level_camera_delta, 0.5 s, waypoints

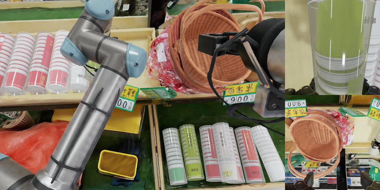R 168 239 311, -5 53 85, -100 0 -6, 87. L -184 523 615, -25 85 46, -97 -23 -10, 78. Camera 1046, 0 81 59, 100 0 0

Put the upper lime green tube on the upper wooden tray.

R500500500500500500501 L504540500498496522460
